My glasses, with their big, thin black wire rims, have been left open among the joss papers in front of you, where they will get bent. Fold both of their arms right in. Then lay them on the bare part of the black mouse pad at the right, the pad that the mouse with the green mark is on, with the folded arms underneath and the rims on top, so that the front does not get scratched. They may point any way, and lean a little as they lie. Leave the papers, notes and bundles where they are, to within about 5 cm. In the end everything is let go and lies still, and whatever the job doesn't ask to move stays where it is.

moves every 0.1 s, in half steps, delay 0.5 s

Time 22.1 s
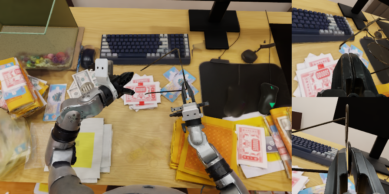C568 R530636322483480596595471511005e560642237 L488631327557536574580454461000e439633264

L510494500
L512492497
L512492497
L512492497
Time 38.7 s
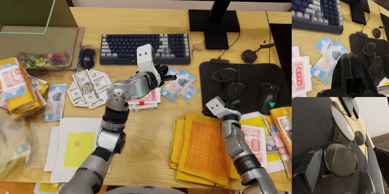C568 R575660324518527595550415514067e571630239 L515632332551555566581445483000e473630274

R496494490
R491490480
R491488472
R495490478
R488478465
R483464447
R481458445
R480456457
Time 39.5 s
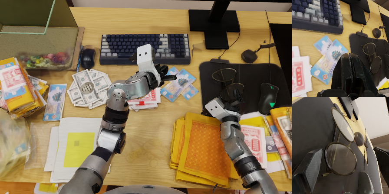C568 R573659322518526595549414515067e571629237 L515632332551555566581445483000e473630274

R489472478
R496488490
R502498496
R504502496
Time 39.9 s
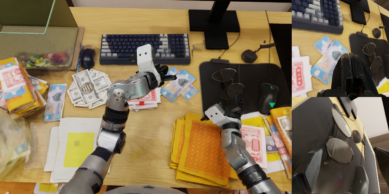C568 R571655315518526595548414515067e574626232 L515632332551555566581445483000e473630274

R504502496
R504504498
R504502498
hold
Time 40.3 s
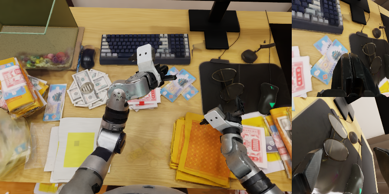C568 R569650312518525595549414514067e575623228 L515632332551555566581445483000e473630274

hold
hold
hold
hold
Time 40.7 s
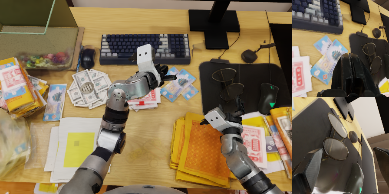C568 R569650311518526595550414514067e575623228 L515632332551555566581445483000e473630274

hold
hold
hold
hold
